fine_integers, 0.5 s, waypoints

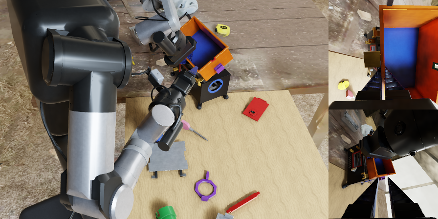R 352 -42 221, 76 64 -6, 26 -22 94, 28. L 407 75 162, 54 27 -79, 83 -1 56, 7. Camera -108 -718 895, 32 61 -73, 89 -46 0
35166,-4197,22132,11696,16911,18714,2836,40709,7488,16172,18827,20416,8824,704

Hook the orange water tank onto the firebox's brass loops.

35178,-4193,22152,11677,16922,18703,2855,40810,7448,15909,19185,20355,8817,0
